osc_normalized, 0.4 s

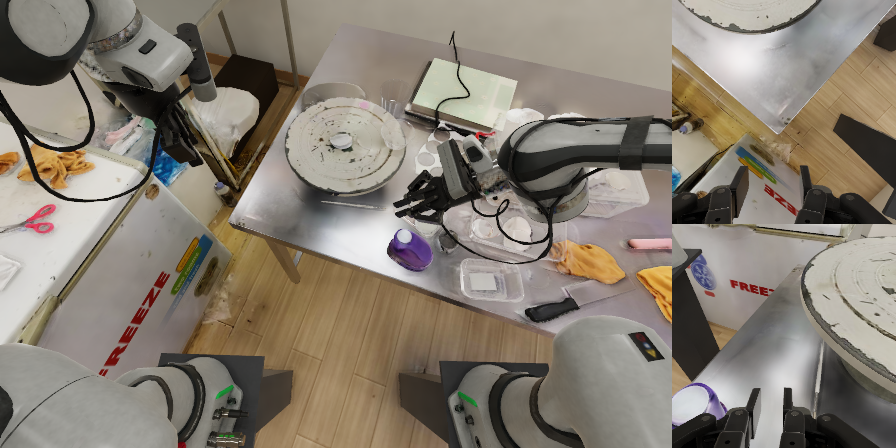R 399 -126 84, -9 79 -60, 100 9 -2, 23. L 404 278 285, 1 -2 -100, -92 -38 0, 47. Camera 74 9 701, 42 2 -91, 3 -100 -1

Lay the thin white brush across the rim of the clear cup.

[0.001, -0.004, 0.000, -0.003, 0.002, -0.007, 0.48, -0.001, 0.005, 0.000, -0.010, 0.001, 0.000, -0.03]
